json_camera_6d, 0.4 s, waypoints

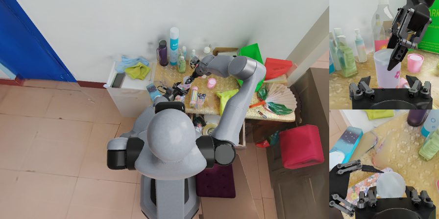R 172 -212 1351, -30 19 93, 61 -72 34, 61. L 155 -182 1373, 61 -49 62, 76 56 -31, 81. Camera 1254, -2 -46 -89
{"right": {"position": [0.172, -0.212, 1.351], "rotation": [-0.736, -0.670, -0.099, 0.607, -0.717, 0.342], "gripper": 0.061}, "left": {"position": [0.155, -0.182, 1.373], "rotation": [0.198, -0.667, -0.718, 0.765, 0.564, -0.313], "gripper": 0.081}}

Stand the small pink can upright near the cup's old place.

{"right": {"position": [0.237, -0.200, 1.338], "rotation": [-0.736, -0.670, -0.100, 0.606, -0.717, 0.344], "gripper": 0.042}, "left": {"position": [0.084, -0.157, 1.343], "rotation": [0.140, -0.844, -0.518, 0.888, 0.338, -0.311], "gripper": 0.083}}
